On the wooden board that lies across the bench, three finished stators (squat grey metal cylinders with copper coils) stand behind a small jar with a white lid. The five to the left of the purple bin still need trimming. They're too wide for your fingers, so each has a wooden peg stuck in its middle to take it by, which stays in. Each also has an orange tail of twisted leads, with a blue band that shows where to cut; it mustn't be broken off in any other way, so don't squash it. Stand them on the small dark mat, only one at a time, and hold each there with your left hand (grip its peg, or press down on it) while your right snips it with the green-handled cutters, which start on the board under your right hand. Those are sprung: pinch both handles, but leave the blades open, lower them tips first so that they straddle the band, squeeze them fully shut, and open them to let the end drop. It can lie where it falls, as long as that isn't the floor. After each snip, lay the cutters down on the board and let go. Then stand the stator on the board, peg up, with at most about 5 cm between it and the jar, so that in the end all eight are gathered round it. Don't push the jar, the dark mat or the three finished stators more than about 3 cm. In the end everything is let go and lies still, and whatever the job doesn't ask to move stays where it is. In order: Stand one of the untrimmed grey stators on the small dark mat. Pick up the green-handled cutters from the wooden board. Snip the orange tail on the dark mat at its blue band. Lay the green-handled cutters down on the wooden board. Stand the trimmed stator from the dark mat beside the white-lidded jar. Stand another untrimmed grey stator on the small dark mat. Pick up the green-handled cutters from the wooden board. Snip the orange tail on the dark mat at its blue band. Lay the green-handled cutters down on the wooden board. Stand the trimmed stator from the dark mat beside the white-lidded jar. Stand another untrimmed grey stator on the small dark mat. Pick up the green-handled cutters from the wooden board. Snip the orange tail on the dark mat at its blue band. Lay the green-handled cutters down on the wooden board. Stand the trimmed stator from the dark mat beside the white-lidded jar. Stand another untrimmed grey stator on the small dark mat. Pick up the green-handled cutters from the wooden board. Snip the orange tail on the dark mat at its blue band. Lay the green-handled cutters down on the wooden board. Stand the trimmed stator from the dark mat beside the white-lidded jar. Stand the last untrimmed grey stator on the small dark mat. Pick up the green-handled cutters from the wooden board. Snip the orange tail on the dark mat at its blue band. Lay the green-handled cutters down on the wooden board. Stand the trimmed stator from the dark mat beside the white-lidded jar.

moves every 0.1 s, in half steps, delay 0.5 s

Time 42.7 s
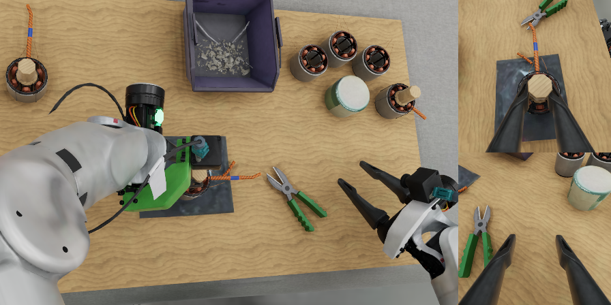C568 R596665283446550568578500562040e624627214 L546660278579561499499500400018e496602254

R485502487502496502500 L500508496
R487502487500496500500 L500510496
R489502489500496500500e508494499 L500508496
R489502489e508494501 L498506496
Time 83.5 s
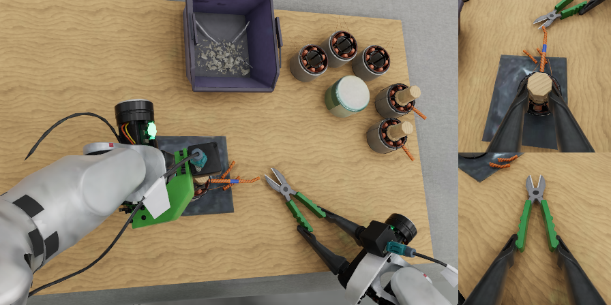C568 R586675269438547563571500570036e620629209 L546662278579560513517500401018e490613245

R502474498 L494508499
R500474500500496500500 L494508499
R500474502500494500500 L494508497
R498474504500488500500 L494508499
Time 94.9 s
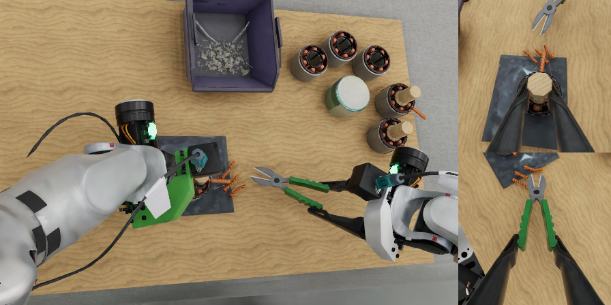C568 R581662274441575529543499590033e636606240 L546663278579560513517500401018e490612246

R505524488511518515500 L494506499
R505524486511516515500 L494506499
R505524488511514513500 L494508499
R505522492509514511500 L494508499
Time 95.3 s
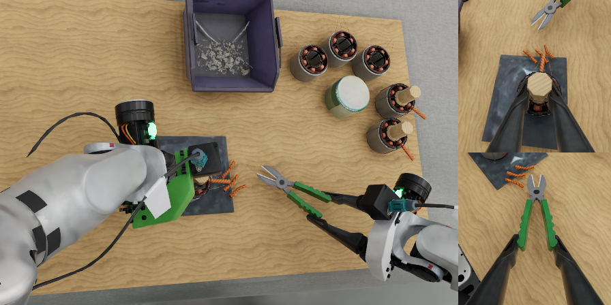C568 R583665272437566541555500584033e637609236 L546663278579560513517500401018e490612246

R503518494507512511500 L494506499500500504524
R504518496507510509500 L494506499500500504524
R506514499504506504500 L496504500498500502516
R506508501
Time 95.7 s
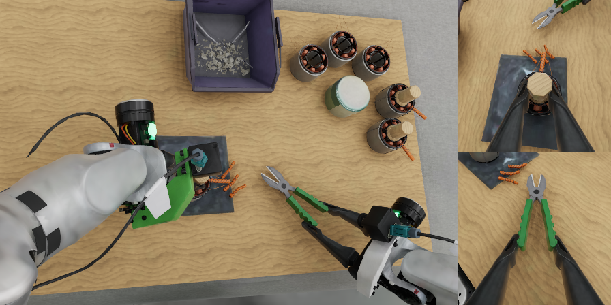C568 R585670270436555554565500576033e635613233 L546663278579560514517500401018e490612246

R502502500500500500508 L494490497
R500500500500500500508 L490482497
L490486501e489482505
L492486501e489482505
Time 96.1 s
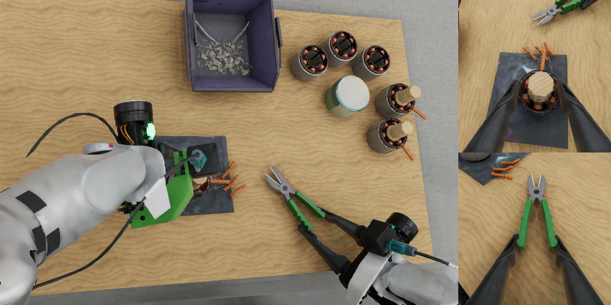C568 R586674269438547562571500571033e633617231 L546663278578561513517500401039e490612246

L490482499
L490484499
R500490500 L488482501
R498478502 L486476501
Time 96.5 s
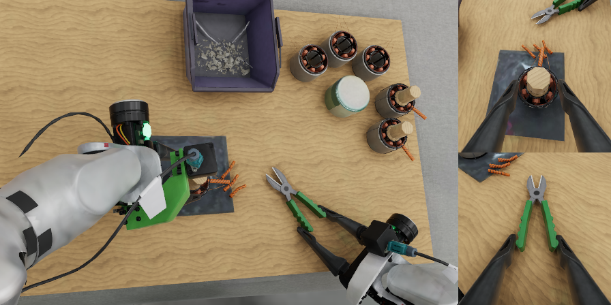C568 R586674269438547563571500570040e633618231 L544662277578561513517499401040e488610246

R500474502 L486474501
R500472504 L486474501
R500472504 L488472501
R500472504 L488472501
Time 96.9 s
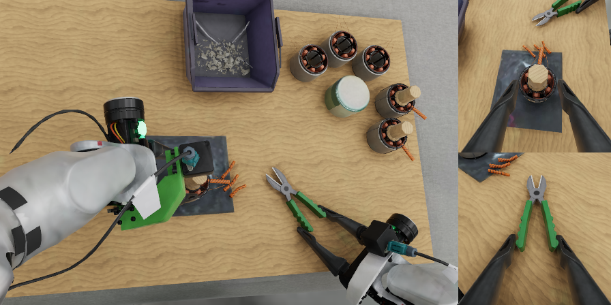C568 R586674269438547562571500571040e633617231 L542658277578562513517499401040e485607246

R502484502 L492484501
R502496502 L498494502
hold
hold
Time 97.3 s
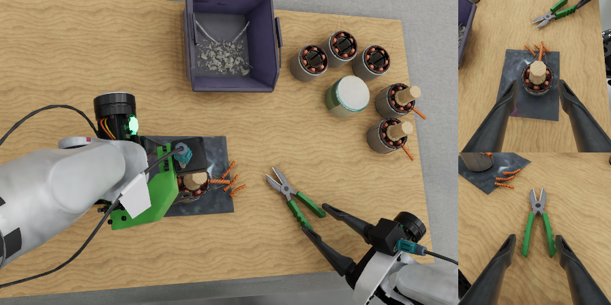C568 R585668270438547562571500570040e635614231 L539653276578562513517499401040e482604245

L502496502e500500500
L505496509504496498500e500504498
L511494517508492497500e502510496
L514494523510488497500e505518494
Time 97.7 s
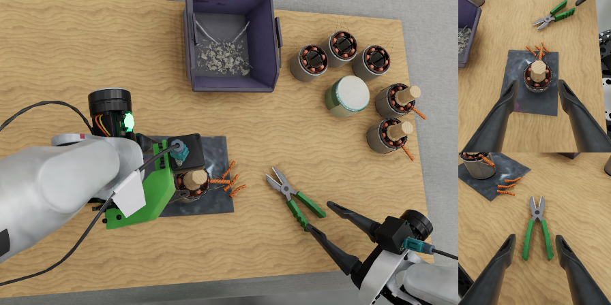C568 R586666270438547562571500571040e637613231 L538651276578562513517499401040e481602244

L515490532512482495500e505522492
L513488537515476493500e507526491
L506484543515470493500e507530489
L500482548513464493500e507532485
L489482551513458491500e510534483
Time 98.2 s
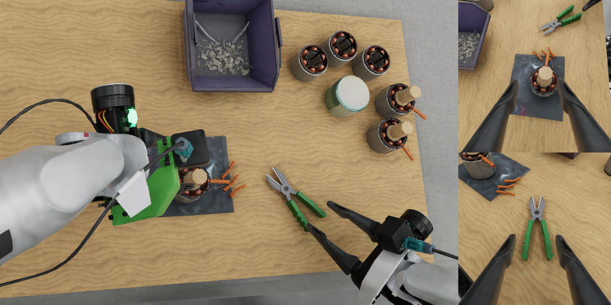C568 R586666270438547563571500570040e637613231 L540650280578559521522505403040e481604244

L473484552509452491500e508536479
L455486552505446490500e508536475
L439492549503440488500e509536471
L424500539499436490500e509534469
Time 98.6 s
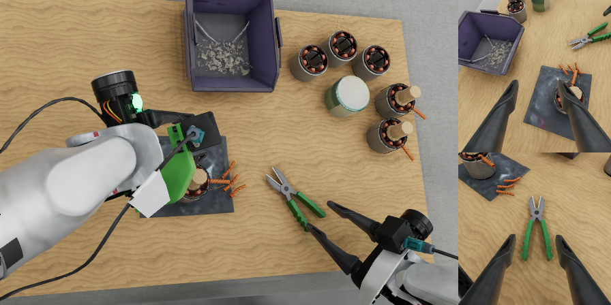C568 R586666270438547563571500570040e637613231 L541647288574554541540513409040e482609242

L409508528493436491500e509532467
L398514517491436489500e509530465
L389522502489434489500e509528463
L387530488485434491500e507524463
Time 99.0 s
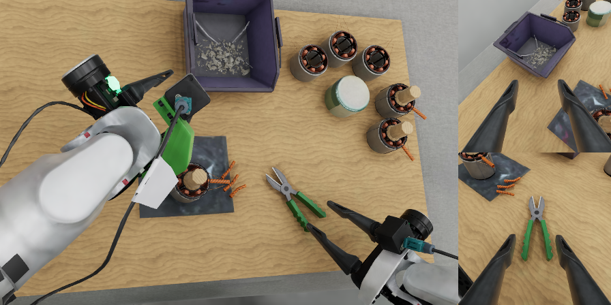C568 R586666270438547563571500570040e637613231 L532643301552544573576515437040e484617236

L390534476485438491500e507522465
L397536467485444491500e507518465
L407536459485448493500e507514468
L422530457486456495500e505512472
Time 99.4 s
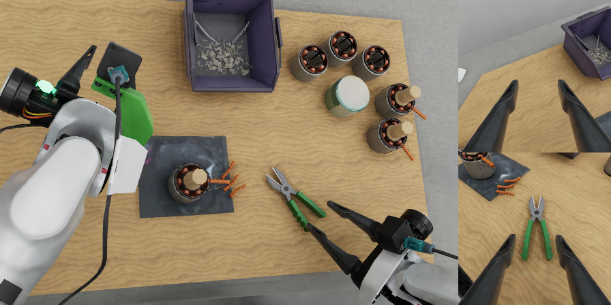C568 R586666270438547563571500570040e637613231 L514644306520546587596508474040e486623230

L437526460488464495500e504508476
L455520468492474495500e504506482
L476512480494486497500e503504490
L491506491498494500500e502502496
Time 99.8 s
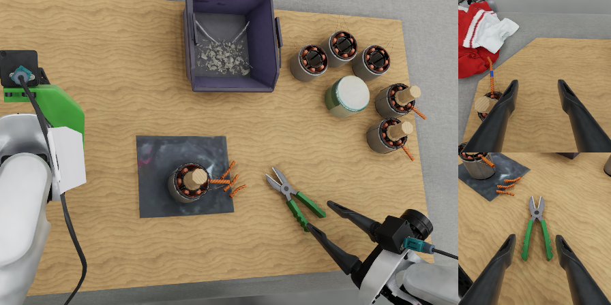C568 R586666270438547563571500570040e637613231 L491651301485555582598501518040e487627223

hold
hold
hold
hold
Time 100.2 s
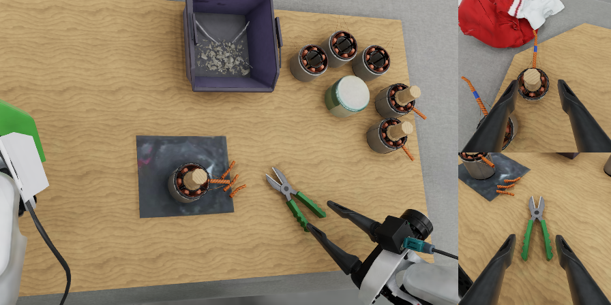C568 R586666270438547563571500570040e637613231 L479655294468561573592500540040e488628219

hold
hold
hold
R492500503e496504504
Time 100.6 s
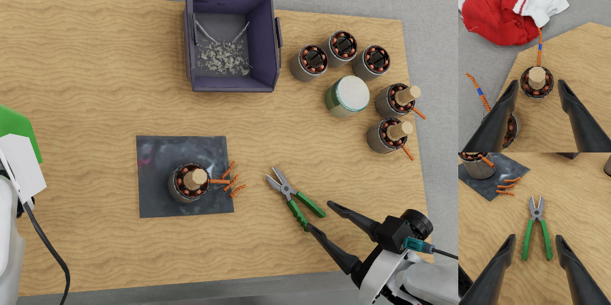C568 R586666270438547563571500570040e636613231 L478655293467561572591500541040e488629218

R465498513496496502500e486512517
R432494522492490501500e475518534
R403484529492482499500e461522549
R387474528492476497500e452518560
R384466520493472493500e446508567
R391462510495468489500e444498567
R407460504499468488500e446490559
R432466498501474486500e458486546
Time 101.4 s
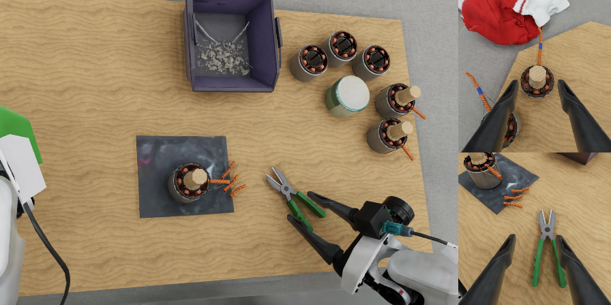C568 R573665274434551556566503575040e631615238 L478656293467561572591500541040e488629218

R460480494501484490500e473488528
R484492497500494498500e489496511
R496500498
hold
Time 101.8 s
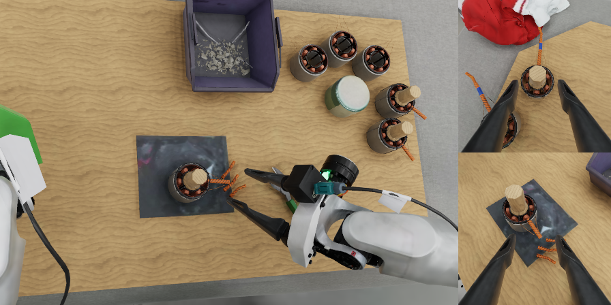C568 R551658277429559539549502587040e621616249 L478656293467561572591500541040e488629218

hold
hold
R496510502 L497508506
R489518505 L495516510
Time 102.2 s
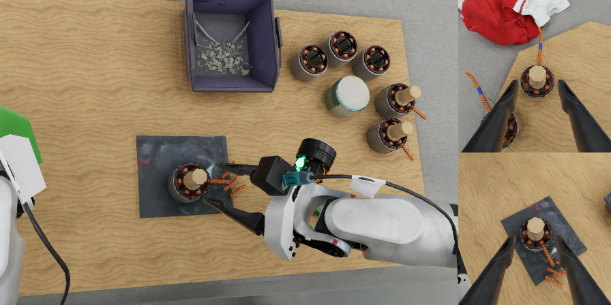C568 R546656277429561534543500590040e616615254 L478656293467561572591500541040e488629218

R486522505 L495518514
R486522505 L497518516
R492514503 L499510510
R492512501 L499508510
R490516503 L497514512
R492510501 L501508508e515504509
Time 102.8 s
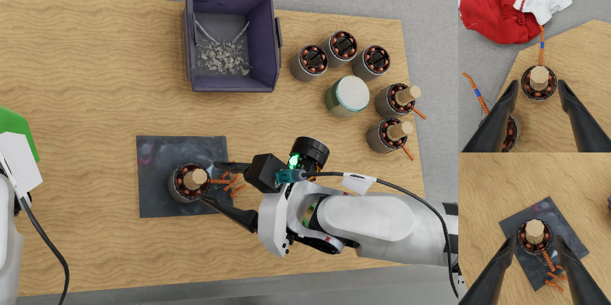C568 R545658278429561534543500590040e615616254 L477658294467561572591500542040e489629219

R496506500 L501504506e514504505
R496508502 L500506504
R496506500500498500492 L500502504500500500492
R498502498500498500492 L500498504500500500492
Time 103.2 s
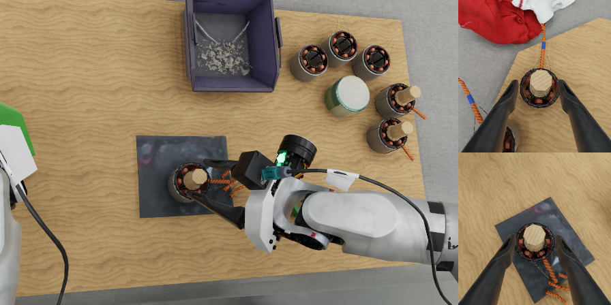C568 R542662279429561534543500590040e611618254 L476662296467561572591500542040e491629222

R500502498500500500484 L500498504500502500484
R500502500500500500484 L500498502500502500484
R500502500500500498484 L500498502500500500484
R500500500500500498487 L500498502500500500487
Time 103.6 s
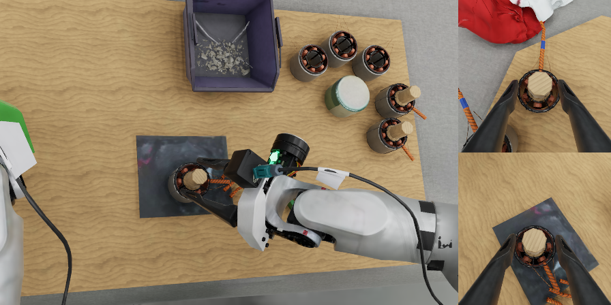C568 R541663279429561534543500590037e610618254 L476663297467562572591500542037e492630223

R500500500500500500488 L500498502500500500488
R500500500500500500492 L500498500500500500492
R500500500500500500492 L500498500500500500492
R504490500500500500492 L500492500500500500492
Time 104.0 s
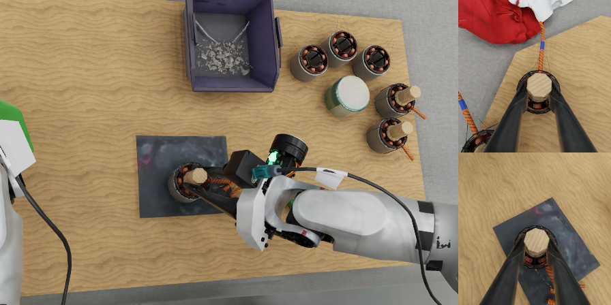C568 R541663279429561534543500590019e610619254 L476663297467562572591500541018e492629224

R508478501 L500486500
R508470503 L500482500
R508470503 L498482498
R508472505 L498482498
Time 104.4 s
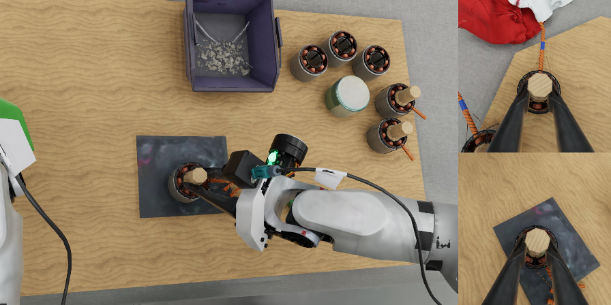C568 R541663279429561534543500590018e610618254 L476663297468562572591500541018e492629224

R508472505 L498482500
R504482502 L500490500
R500492502
hold
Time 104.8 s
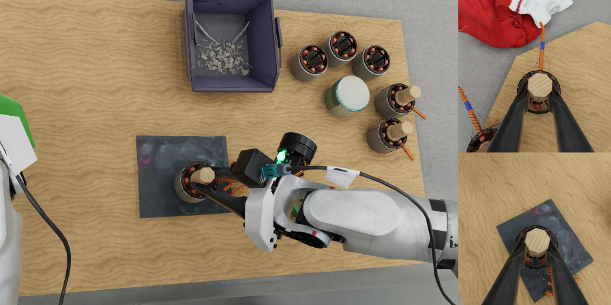C568 R543659279429562533543500590018e612617255 L476660297468562572591500541018e491629223

hold
hold
hold
hold
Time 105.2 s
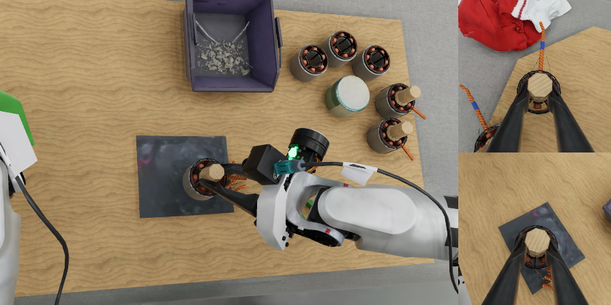C568 R544655279429562533543500590018e614615255 L476657297468562572591500541018e490629223

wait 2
R502500502e502502498
R505498507500504504490e505504494
R513500511497506506490e511508487
R520498520495508508490e516512479
R532500527495512510490e520516474
R543502530497514510490e525516470
R555504531497514508490e527514464
R567506532497516506490e530512461
